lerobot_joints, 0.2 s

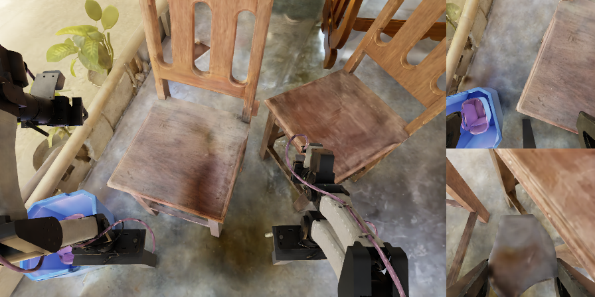R joints -3 48 8 -8 1 3, 231 -325 548, 67 -6 -74, -11 -99 -2, 48. L joints 13 73 91 -80 6 10, 270 355 815, 48 1 -88, 2 -100 0, 90. Camera -134 -44 1367, 47 -1 -88, -2 -100 0
{"right_j1.pos": -3.0, "right_j2.pos": 47.9, "right_j3.pos": 7.9, "right_j4.pos": -7.8, "right_j5.pos": 1.4, "right_j6.pos": 3.3, "right_grip.pos": 54, "left_j1.pos": 13.0, "left_j2.pos": 73.4, "left_j3.pos": 91.4, "left_j4.pos": -79.9, "left_j5.pos": 5.8, "left_j6.pos": 10.2, "left_grip.pos": 100}

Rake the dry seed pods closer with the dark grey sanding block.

{"right_j1.pos": 3.1, "right_j2.pos": 58.1, "right_j3.pos": 8.9, "right_j4.pos": -8.7, "right_j5.pos": 1.7, "right_j6.pos": 5.5, "right_grip.pos": 6, "left_j1.pos": 13.0, "left_j2.pos": 73.4, "left_j3.pos": 91.4, "left_j4.pos": -79.9, "left_j5.pos": 5.8, "left_j6.pos": 10.2, "left_grip.pos": 100}
